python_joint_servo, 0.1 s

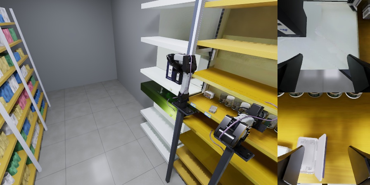R joints 7 22 6 -10 6 2, 231 -218 75, 90 1 -44, 2 -100 2, 86. L joints 76 89 80 -64 55 66, 190 504 220, 83 -2 -55, 0 -100 4, 87. Camera -804 -465 719, 39 78 -49, 89 -45 0
right.servo_j([0.124, 0.387, 0.103, -0.170, 0.103, 0.029])
right.gripper.move(0.086)
left.servo_j([1.329, 1.546, 1.402, -1.114, 0.952, 1.148])
left.gripper.move(0.087)

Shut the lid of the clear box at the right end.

right.servo_j([0.232, 0.356, 0.095, -0.233, 0.245, 0.116])
right.gripper.move(0.087)
